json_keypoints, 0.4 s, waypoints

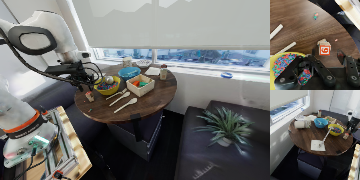R 294 -69 85, -2 0 -100, -68 73 1, 56. Camera 215 -587 373, 52 60 -60, 70 -71 -10
{"arm": {"points": [296.2, -68.6, 204.7, 319.8, -96.6, 84.3, 268.4, -41.1, 85.1]}}

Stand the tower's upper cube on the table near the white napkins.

{"arm": {"points": [296.3, -67.8, 173.9, 322.1, -94.8, 53.7, 269.5, -39.8, 54.1]}}
